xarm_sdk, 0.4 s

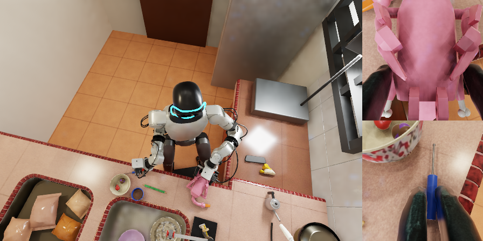R 178 -291 114, 17 -77 -62, -98 -11 -14, 7. L 259 64 135, 51 -42 -75, -62 -79 1, 72. Camera 371 -66 1127, -43 5 -90, 12 99 0
right.set_servo_cartesian([178.1, -290.9, 114.4, -167.1, -50.7, -93.9])
right.set_gripper_position(87)
left.set_servo_cartesian([259.0, 64.0, 135.4, 178.9, -41.3, -37.3])
left.set_gripper_position(837)

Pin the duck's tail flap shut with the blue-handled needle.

right.set_servo_cartesian([178.1, -290.9, 114.4, -167.3, -50.7, -93.8])
right.set_gripper_position(0)
left.set_servo_cartesian([260.6, 64.6, 135.9, 179.2, -41.4, -37.6])
left.set_gripper_position(249)
